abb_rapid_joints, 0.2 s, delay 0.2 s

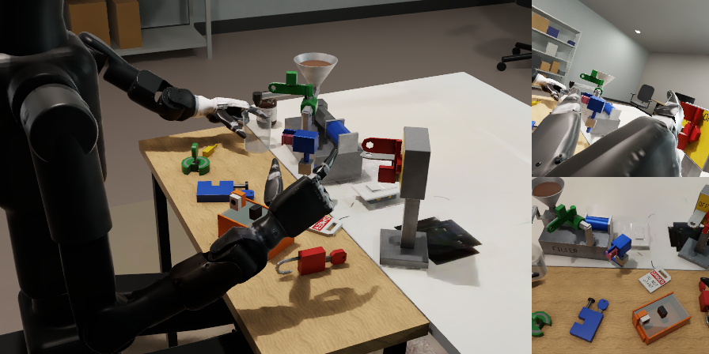R joints -4 -8 -5 -16 -5 -10 -2, 403 -187 222, 53 78 32, 70 -62 35, 97, tips 18 62 173, 19 170 183, 6 91 124, -9 97 116, -31 110 118. L joints -43 57 -73 16 -45 -4 26, 526 292 52, 40 -81 -42, 90 44 0, 90, tips -15 72 164, -15 175 167, -3 111 116, 11 112 111, 34 113 109. Camera -107 -1126 768, 37 79 -48, 91 -42 0
T_ROB_R: MoveAbsJ [-4.0,-7.7,-5.1,-15.8,-5.3,-10.3,-1.6], vmax, fine, tool0;
T_ROB_R: g_MoveTo 96.9;
T_ROB_R: Set_thumb [17.7,62.0,173.3];
T_ROB_R: Set_index [19.0,170.3,183.0];
T_ROB_R: Set_middle [6.2,91.4,123.9];
T_ROB_R: Set_ring [-8.5,96.8,116.2];
T_ROB_R: Set_little [-30.5,110.4,118.3];
T_ROB_L: MoveAbsJ [-42.7,57.1,-72.5,15.5,-45.2,-4.1,26.5], vmax, fine, tool0;
T_ROB_L: g_MoveTo 89.6;
T_ROB_L: Set_thumb [-15.1,72.1,163.9];
T_ROB_L: Set_index [-15.0,175.3,166.7];
T_ROB_L: Set_middle [-3.3,110.5,115.8];
T_ROB_L: Set_ring [10.9,112.0,110.9];
T_ROB_L: Set_little [34.5,113.5,109.3];

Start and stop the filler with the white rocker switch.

T_ROB_R: MoveAbsJ [-4.7,-11.3,-4.4,-22.4,-13.8,-3.4,1.2], vmax, fine, tool0;
T_ROB_R: g_MoveTo 91.1;
T_ROB_R: Set_thumb [17.7,62.7,173.4];
T_ROB_R: Set_index [18.6,168.6,183.9];
T_ROB_L: MoveAbsJ [-41.4,63.3,-72.0,12.2,-46.8,-6.3,24.6], vmax, fine, tool0;
T_ROB_L: g_MoveTo 94.5;
T_ROB_L: Set_thumb [-15.0,72.6,164.0];
T_ROB_L: Set_index [-14.9,174.8,166.9];
